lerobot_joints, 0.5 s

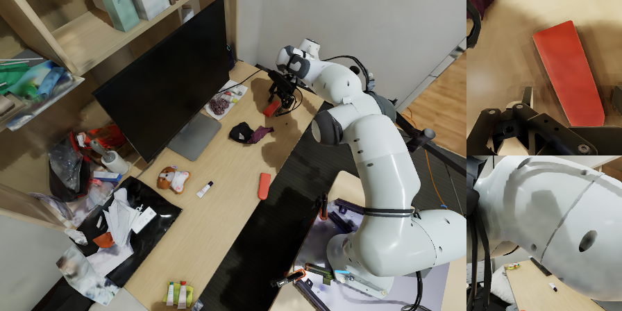R joints -43 73 -12 -47 35 104 55, 548 -487 8, 14 40 -90, 91 -42 -4, 84. Camera 291 279 921, 26 -39 -88, -83 -56 0
{"j1.pos": -42.9, "j2.pos": 73.3, "j3.pos": -11.8, "j4.pos": -47.1, "j5.pos": 34.8, "j6.pos": 104.5, "j7.pos": 55.2, "grip.pos": 96}

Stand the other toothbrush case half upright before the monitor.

{"j1.pos": -43.3, "j2.pos": 75.9, "j3.pos": -11.2, "j4.pos": -44.4, "j5.pos": 35.3, "j6.pos": 105.6, "j7.pos": 54.3, "grip.pos": 96}
